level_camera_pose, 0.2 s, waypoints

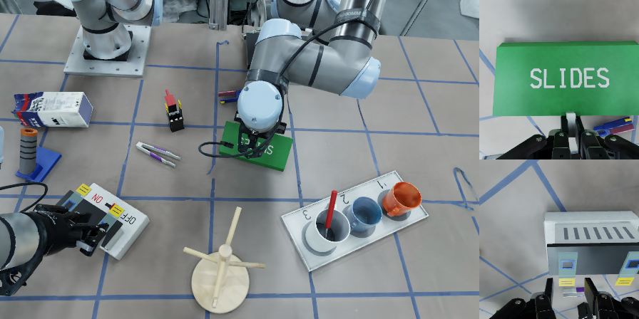R -242 622 205, 25 87 44, -87 0 50, 41. L 110 670 504, 14 86 50, -96 0 27, 11. Camera 772, 7 86 51, 100 -8 0
R440656301525587544413500550041 L528668376514586550404500527011

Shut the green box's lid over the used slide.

R440656301524587543413500550040 L529672381507597525404500527000
